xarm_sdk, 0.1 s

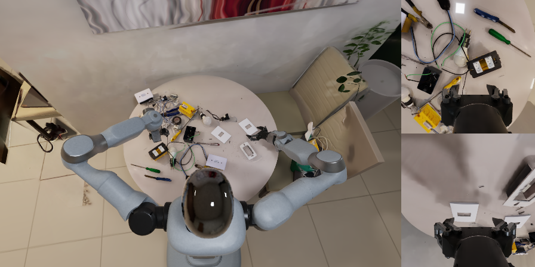R 596 -331 44, 59 43 -68, -60 80 -2, 95. L 490 250 170, 17 0 -99, -25 97 -4, 70. Camera -115 18 1378, 46 0 -89, -1 -100 0
right.set_servo_cartesian([595.8, -330.8, 43.6, -178.7, 46.9, -142.5])
right.set_gripper_position(792)
left.set_servo_cartesian([490.3, 250.3, 170.1, -177.5, 9.5, -164.9])
left.set_gripper_position(583)

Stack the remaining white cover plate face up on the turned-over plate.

right.set_servo_cartesian([597.2, -273.0, 61.3, -178.5, 37.7, -138.3])
right.set_gripper_position(777)
left.set_servo_cartesian([490.3, 250.2, 169.8, -177.4, 9.5, -164.8])
left.set_gripper_position(587)
